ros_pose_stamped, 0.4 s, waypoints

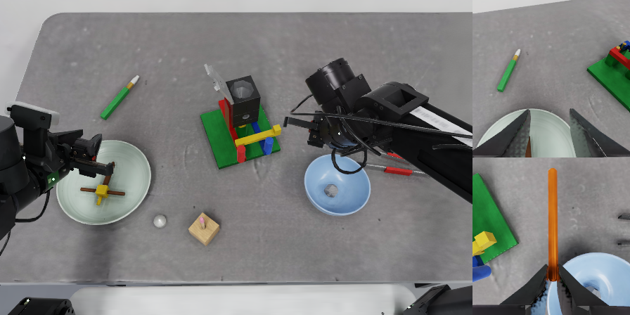R 331 -158 145, 44 -1 -90, -21 -97 -10, 7. L 288 254 218, 80 -22 -56, -27 -96 1, 31. Camera -9 14 713, 46 -1 -89, -1 -100 0
right_pose: {position: {x: 0.3305, y: -0.1580, z: 0.1453}, orientation: {x: -0.968, y: 0.115, z: -0.222, w: 0.023}}
right_gripper: {position: 0.0070}
left_pose: {position: {x: 0.2882, y: 0.2541, z: 0.2181}, orientation: {x: 0.876, y: -0.117, z: 0.463, w: 0.065}}
left_gripper: {position: 0.0305}

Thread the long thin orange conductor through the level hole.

right_pose: {position: {x: 0.3020, y: -0.1119, z: 0.1570}, orientation: {x: -0.972, y: 0.030, z: -0.221, w: 0.068}}
right_gripper: {position: 0.0000}
left_pose: {position: {x: 0.2877, y: 0.2546, z: 0.2182}, orientation: {x: 0.878, y: -0.114, z: 0.461, w: 0.064}}
left_gripper: {position: 0.0303}
